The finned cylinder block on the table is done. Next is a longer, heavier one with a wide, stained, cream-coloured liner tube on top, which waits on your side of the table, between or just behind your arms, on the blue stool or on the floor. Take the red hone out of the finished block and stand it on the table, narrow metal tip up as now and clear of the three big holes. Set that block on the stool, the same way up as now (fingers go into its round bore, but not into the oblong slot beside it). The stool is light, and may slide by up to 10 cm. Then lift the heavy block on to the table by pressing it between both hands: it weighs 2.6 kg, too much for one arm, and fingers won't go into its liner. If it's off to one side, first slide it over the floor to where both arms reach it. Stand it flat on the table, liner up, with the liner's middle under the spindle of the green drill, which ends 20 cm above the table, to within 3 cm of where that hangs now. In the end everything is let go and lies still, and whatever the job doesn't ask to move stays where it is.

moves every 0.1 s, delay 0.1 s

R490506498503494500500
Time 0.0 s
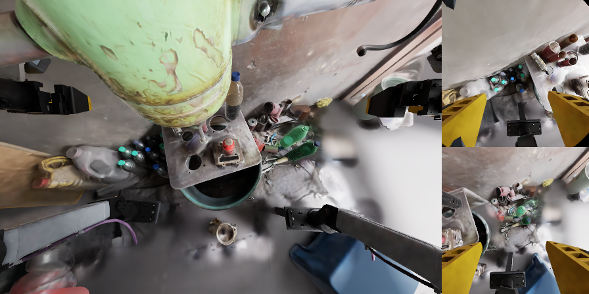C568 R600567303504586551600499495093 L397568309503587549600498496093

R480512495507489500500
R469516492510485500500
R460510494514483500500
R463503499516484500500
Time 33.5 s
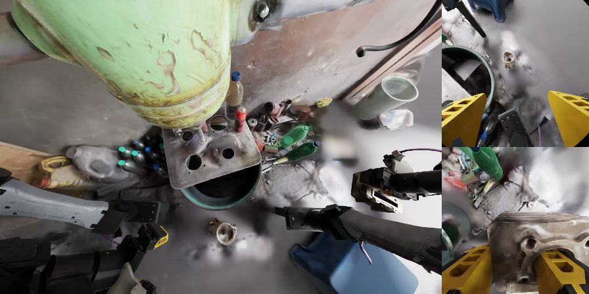C568 R635630259498600507587505451048 L454603214541589480455500411093

R541479474501502481490
R540480470501502481490
R541481463500503481490
R540479468499503480490
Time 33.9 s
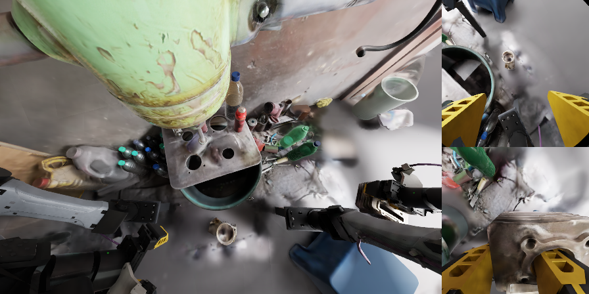C568 R638632251498600508584506446048 L454603214541589480455500411093

R538479467498502480490
R537480464498502480490
R536481457497503480490
R536480462496502481490
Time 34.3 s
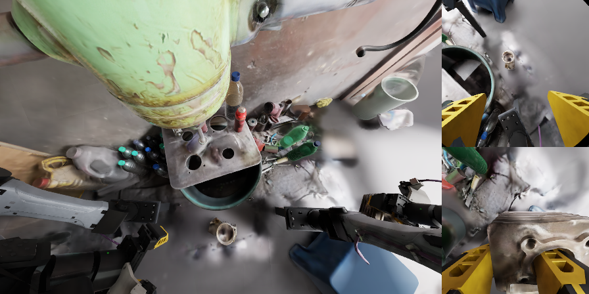C568 R639634240499600509580506441048 L454603214541589480455500411093

R534480461495501481490
R534481458494501481490
R533483451494503482490
R532482457493502483490
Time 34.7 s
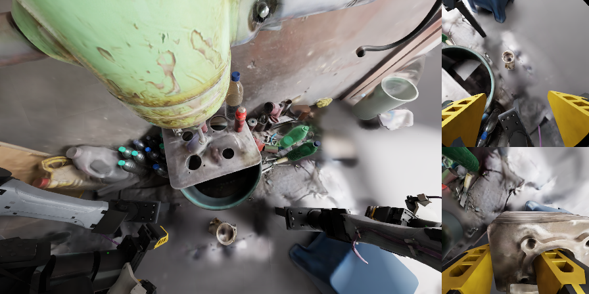C568 R639636230500600509576506436048 L454603214541589480455500411093

R532482455492502483490
R531482452491502482490
R531483446491503483490
R531482450491502483490
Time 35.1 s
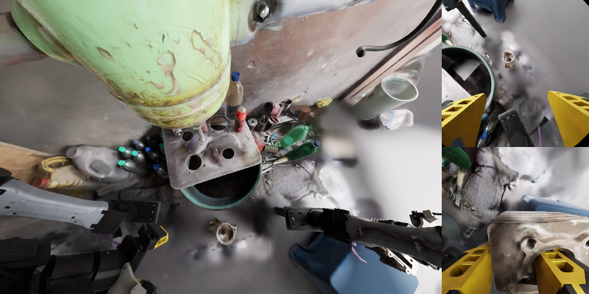C568 R639639219501600509572506431048 L454603214541589480455500411093

R531481448489502484490
R532479447489501483490
R533477445488502483490
R535475445487502483490
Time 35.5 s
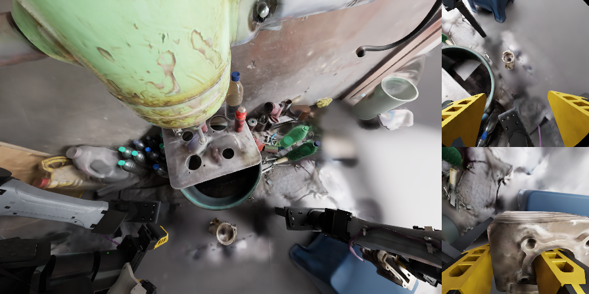C568 R637643209500599511567508426048 L454603214541589480455500411093

R539471454487500482490
R541468456486500482490
R541467455486501482490
R539468455486502482490
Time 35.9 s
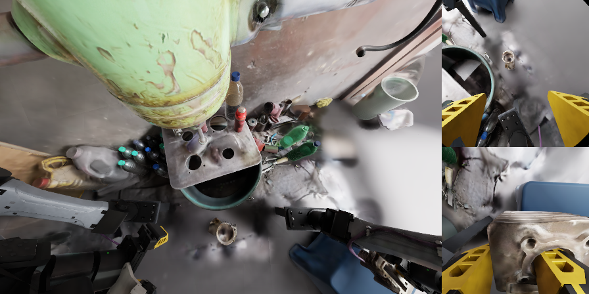C568 R637644205501599511566508425048 L454603214541589480455500411093

R537468456486502483490
R536468458486501483490
R536467459486501484490
R536467458486501484490
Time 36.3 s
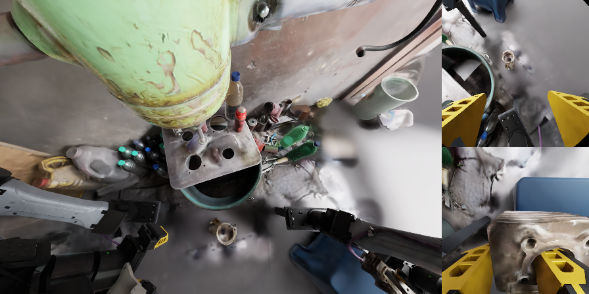C568 R637645202501599510564507423048 L454603214541589480455500411093

R537467457485502484490
R537466459485501484490
R536466462485500484490
R536465464485500484490
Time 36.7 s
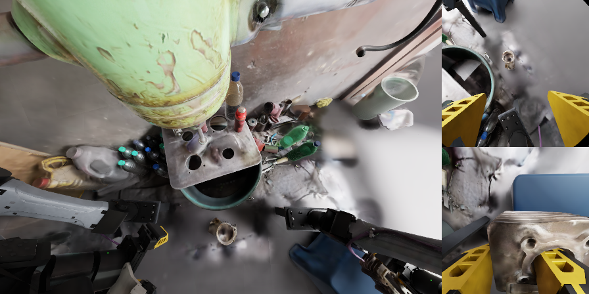C568 R637645200502599510562507422048 L454603214541589480455500411093

R535466465485500484490
R535466465485500484490
R535466465486500484490
R533467467486500485490
R529469472487500487490
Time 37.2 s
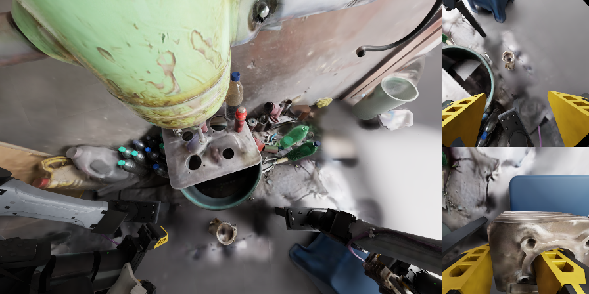C568 R641643196507600506562500422048 L454603214541589480455500411093

R522475479490499489490
R514482487493499493490
R507490494496500496490
R503497497
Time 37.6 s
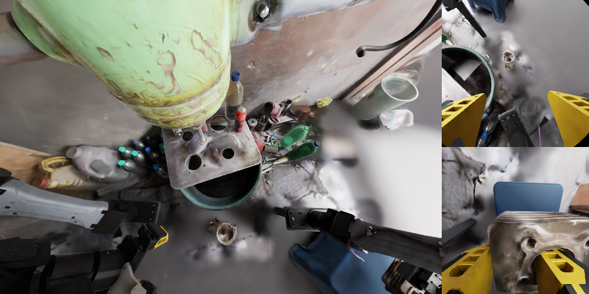C568 R645637192514599500562491422048 L454603214541589480455500411093

R502500499
R502499499
R502500499
R502500499
R502500499
R502500499
R502500499
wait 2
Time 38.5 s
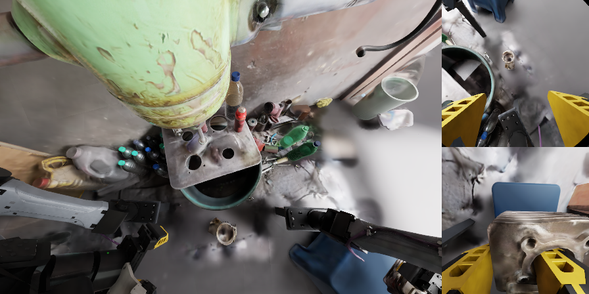C568 R646637192515599499562490422048 L454603214541589480455500411093

hold
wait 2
R496506498502500502490 L505513499500499499500
R493513496505501504490 L511525498499498498500
R491520494506501506490 L516538496499497497500
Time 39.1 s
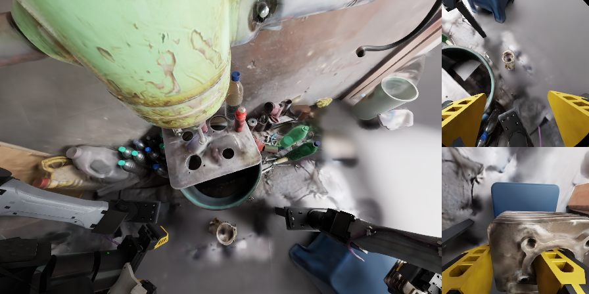C568 R645638191515599499561490422048 L455607214540589480455500411093

R489526492507501508490 L520543494498496497500
R490529494508499508490 L523537493497496495500
R491532495508498508490 L527535493497495493500
R492533496508498508490 L528535493496495492500
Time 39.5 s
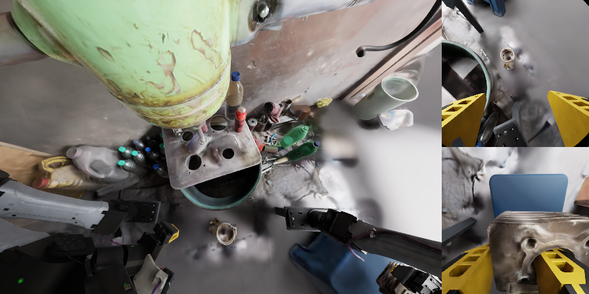C568 R642644188509600503559497420048 L459621213540589480457499410093

R493533496508498507490 L527534494497495492500
R493534499507498506490 L528534495497495492500
R492534502506498505490 L529533494497494491500
R492532505506498505490 L528532495497494491500
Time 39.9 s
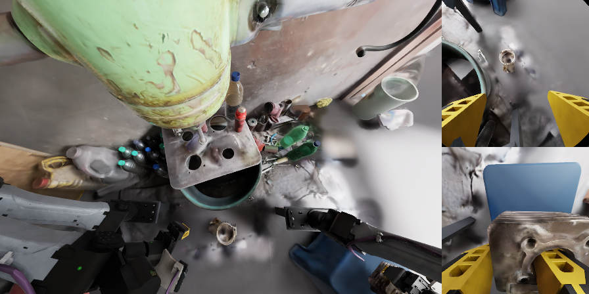C568 R643651185508600503559498419048 L464634211542588480460499409093

R490532508506498505490 L528533495497494491500
R487532511507498506490 L529533495497494490500
R484531514508498507490 L529531496497494490500
R479532519510498509490 L528531496497494489500
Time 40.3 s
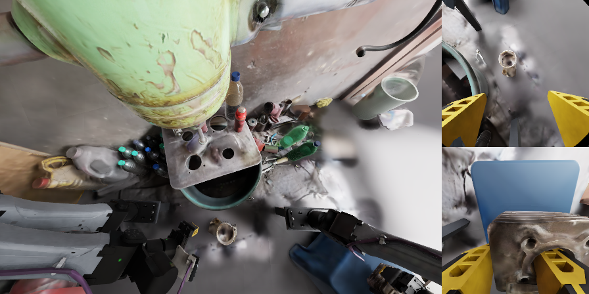C568 R645654183510599502559495420048 L469645210544588481462499407093

R474532524511498510490 L530530496496494489500
R471532526512498511490 L528528496497494489500
R467531530514499513490 L528529496497494489500
R465529532515499514490 L529529496497494489500
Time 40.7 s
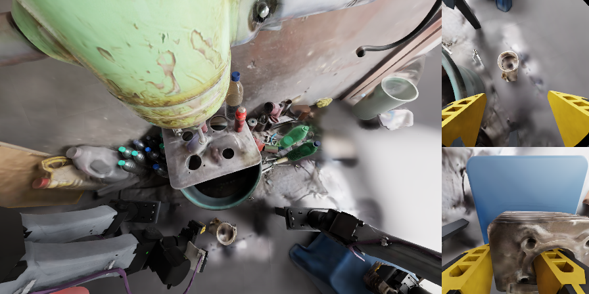C568 R644658184508600503560498420048 L475657209548586482466500406093

R465527533515499514490 L527527496497494489500
R467524531514499513514 L527524496497494489500
R468522529513499512513 L532520494496494488500
R470512527512499511511 L529509494496495488500
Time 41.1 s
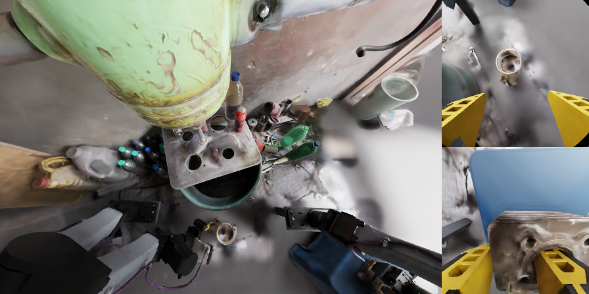C568 R644659184508600504560498420060 L478670208550585484469500405093

R469503527513499512500 L523499496497496490500
R468491527513499512500 L516492499498497492500
R468486526514499512500 L512493500499497494500
R467490526514499513500 L509495502499497495500
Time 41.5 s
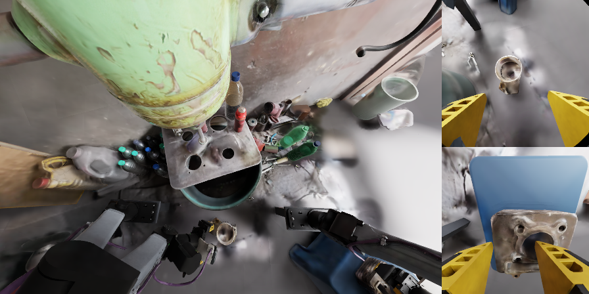C568 R645652183511599501559494420060 L482671207554582482470499405093

R466498529515499514500 L507496502500497496500
R460509537518498517500 L505498502500498497500
R458514539519498519500 L502500503
R461515536519498518500 L500501502
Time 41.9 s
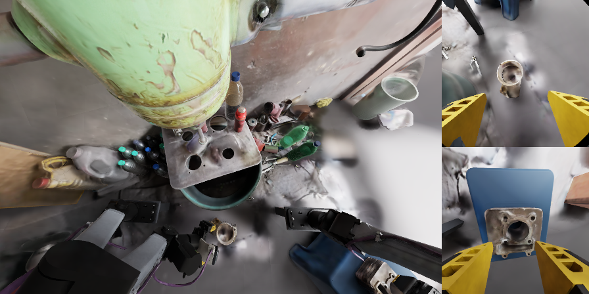C568 R647644180515599497559489420060 L484670207558580483472500404093

R463515534518499517500 L498502502
R463516534518499517500 L497503501
R462517535518499517500 L497502501
R463518534517499517500 L497502501
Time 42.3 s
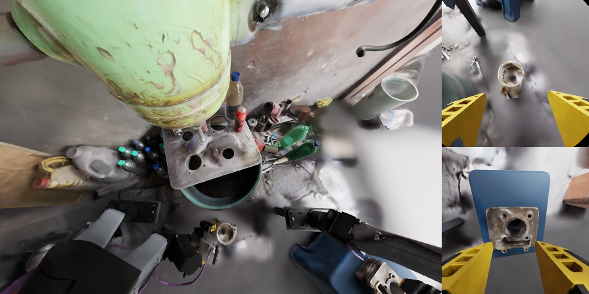C568 R648640179515599496559488420060 L484670207558579483472500404093

R463519533517499516500 L498501500
R464521534518498517500 L498501500
R463524534518498517500 L498501500
R464526535518499517500 L498501500
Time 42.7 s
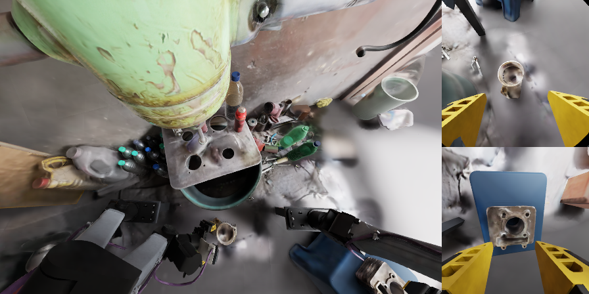C568 R648638179516599496559487421060 L484670207558579483472500404093

R463528536518499517500 L498501500
R463528535518499517500 L498501500
R463528536518499517500 L498501500
R464527535518499517500 L498501500
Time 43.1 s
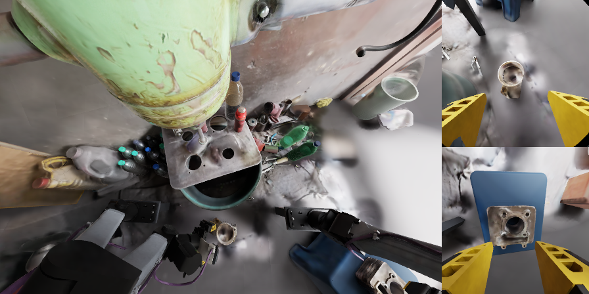C568 R647638179515599497560488421060 L484670207558579483472500404093

R468526532517499516500 L498501500
R474521527514499513500 L498501501
R482512519510500509500 L498501501
R489503512506500505500 L498501501
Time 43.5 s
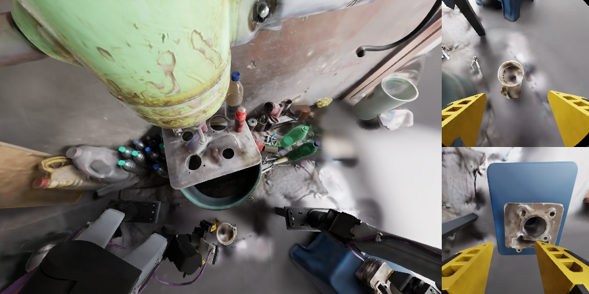C568 R639645186502600509561506421060 L484670207558579483472500404093

R495500506503500502500 L498501500
R498500503
hold
hold
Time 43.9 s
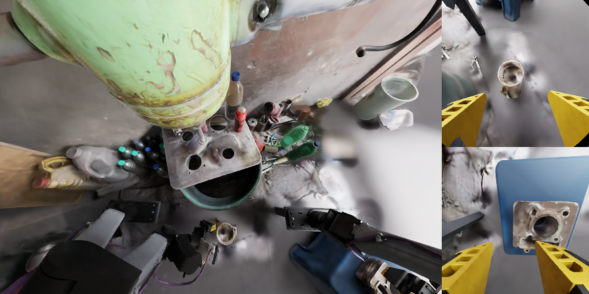C568 R638645187501599511561508421060 L484670207558580483472500404093

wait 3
R501496515500498499500
R501492529500495498500
R501490527499495497500
R507482530497494495507
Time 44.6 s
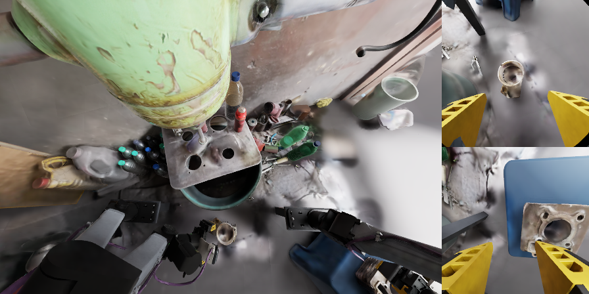C568 R636646194498599514564512424060 L484670207558580483472500404093

R509479531497494494507
R507480540498493494500
R505483534499496495500
R504483534499497496505
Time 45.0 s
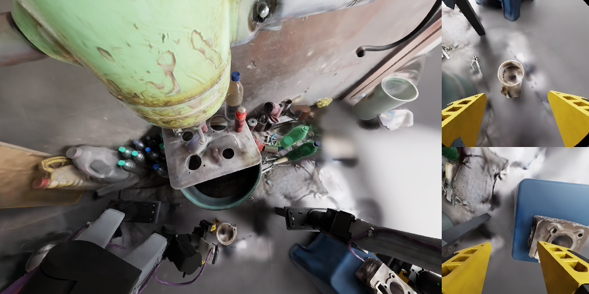C568 R637641205501599513572508431067 L484670207558580483472500404093

R504483536499496496505
R504482543499495496500
R503484535499497496500
R502484535499498496505
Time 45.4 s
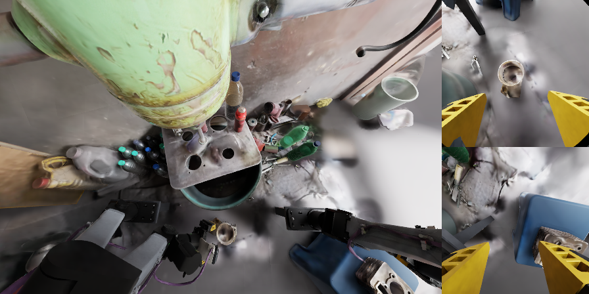C568 R638638216502599513578506437070 L484670207558580484472500404093

R502484537499497496505
R502483543500496496500
R502485534500498496500
R500485534500499496505
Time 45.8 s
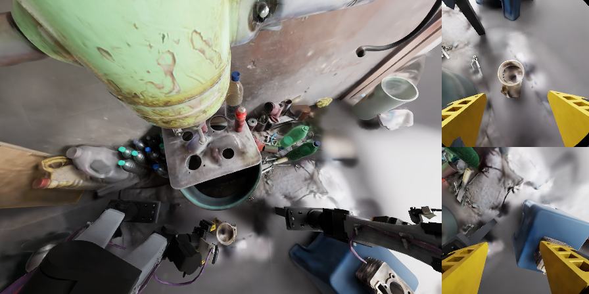C568 R638634228503599513583504444075 L484670207558580484472501404093

R498485537500498496505
R497483543500496496500
R498485533500498496500
R495486532500499496505
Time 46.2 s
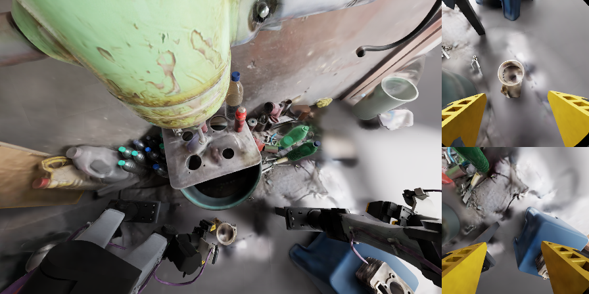C568 R636631240503599513587504452079 L484670207558580484472501404093

R493484534500499495505
R491482540500497494500
R494484531500499494500
R490485528500500495505
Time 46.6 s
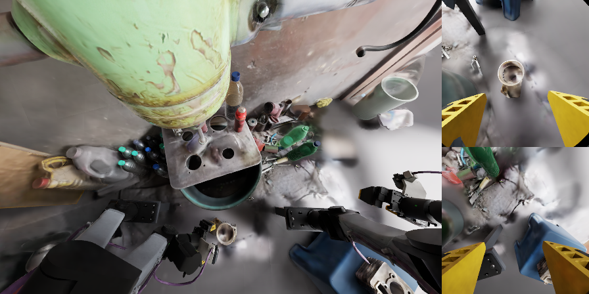C568 R631628253502599515591504459084 L484670207558580484472500404093

R488484529500499495505
R483482534501497494500
R489484526501499494500
R486484523501499493505
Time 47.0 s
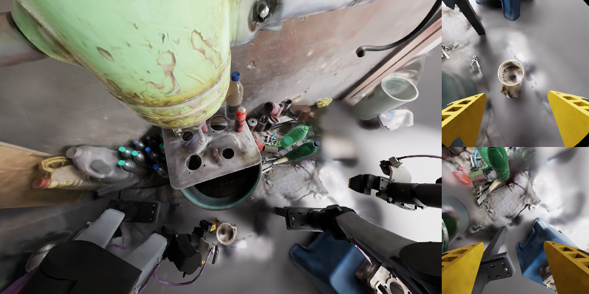C568 R624626261501599515594505467088 L484670207558580484472500404093

R481485522502498493505
R475483526503494493500
R481486519503497494500
R478490515502497495500
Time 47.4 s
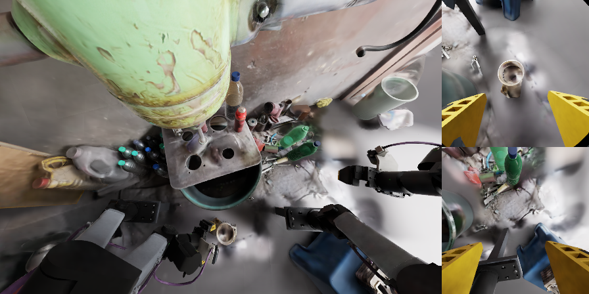C568 R614623269500599517597504477092 L484670207558580484472500404093

R473491514502497494500
R466491515503494494500
R474492511503497495500
R475494508503498495500
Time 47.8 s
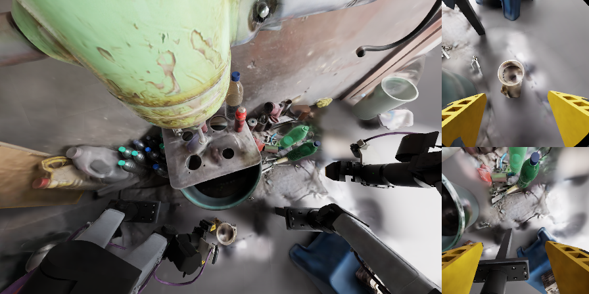C568 R602621273498598518599504489092 L484670207558580484472500404093

R472495507503498495500
R465495508505495495500
R474494507505498495500
R475495506506499496500
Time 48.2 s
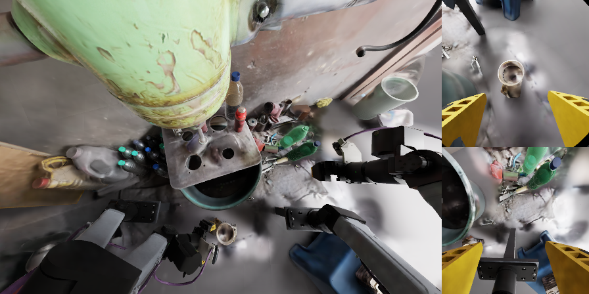C568 R590621274496598518600504501092 L484670207558580484472500404093

R472496506506499496500
R465496506507496496500
R474495507507499496500
R474496506508500497500
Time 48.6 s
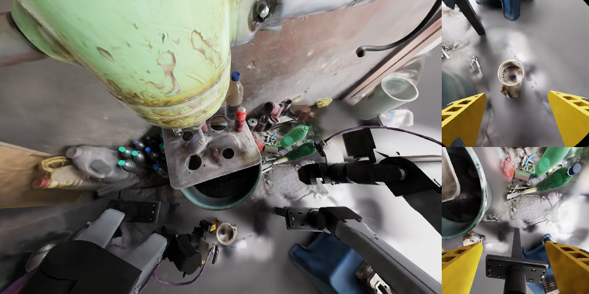C568 R578622272495598517599503513092 L484670207558580484472500404093

R472497505509499497500
R464499504510496498500
R472498507510500499500
R472499506511501500500
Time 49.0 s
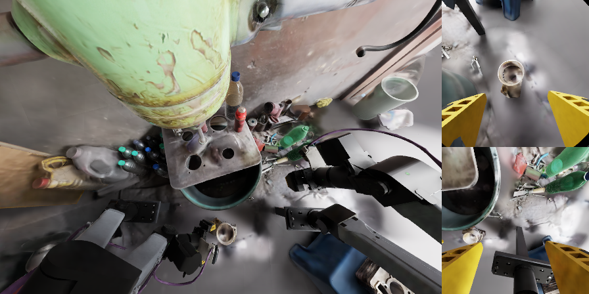C568 R568623268495599515597501524092 L484670207558580484472500404093

R469501504511499500500
R461503500511496501500
R469501504511499502500
R470503502514500504500
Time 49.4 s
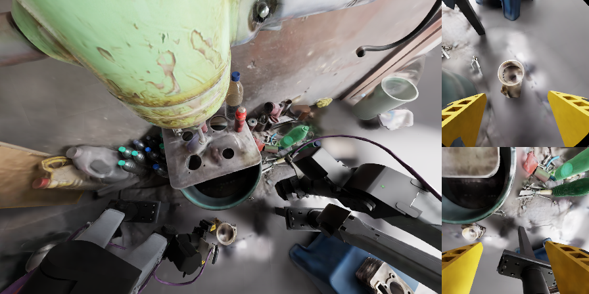C568 R558626263496599516594499534092 L484670207558580484472500404093

R469505497516500506500
R464507490516497507500
R469502497515501508500
R470501496516502510500
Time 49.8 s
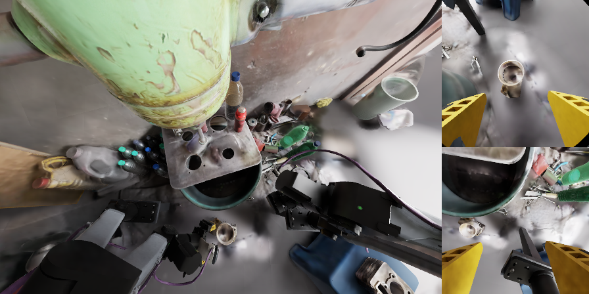C568 R552630256494598520590496544092 L484670207558580484472500404093

R471504491516502511500
R469509482516499511500
R473505489514502512500
R473504488514502513500
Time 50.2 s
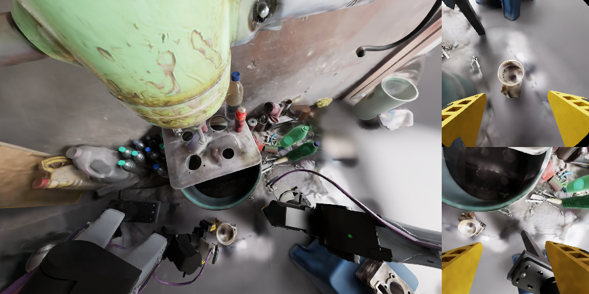C568 R547635247491596527585493552092 L484670207558580484472500404093

R473505484514502515500
R473509476514498515500
R476505483511502516500
R475504482510502518500 L501504501
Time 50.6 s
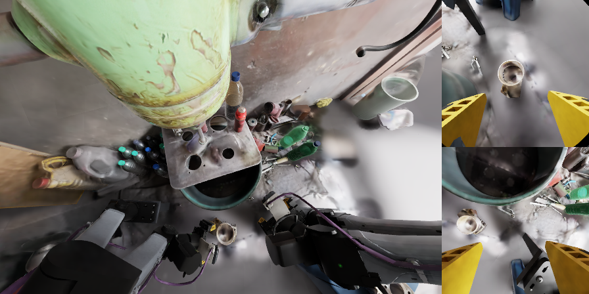C568 R545640239486593533580491559092 L484670207558580484472500404093

R474505477510501519500 L502509502499502499500
R474510469510498518500 L503512502499502498500
R476506476508500517500 L507507501499502496500
R473507476506500519500 L511505498498504494500
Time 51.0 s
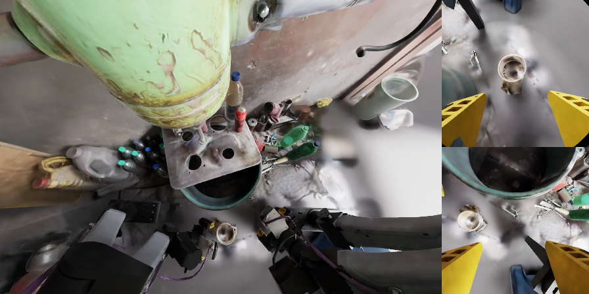C568 R543646229479589540576488564092 L482676210555582485473501404093

R471509473505499520500 L514506497497506492500
R470514466506496520500 L514511498497506492500
R472511468501498519500 L515507496497506492500
R473516466497499519500 L519505493496507490500
